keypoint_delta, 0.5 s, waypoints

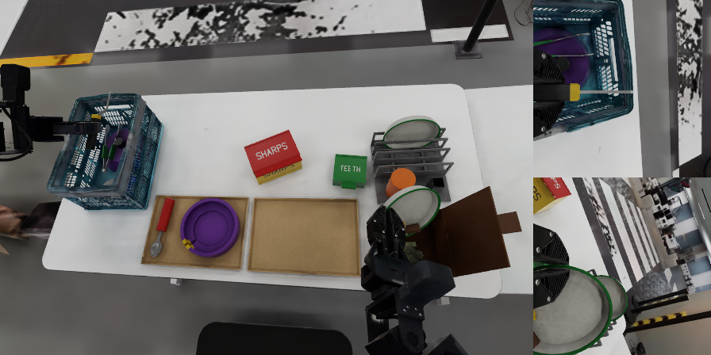R 131 667 203, 12 33 94, 91 33 -23, 5. L -557 643 469, 22 82 53, 97 -11 -23, 20. Camera 858, -15 90 41, 99 16 0

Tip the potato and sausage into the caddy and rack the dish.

R506514486517466507506468509 L496562505479501507517496497
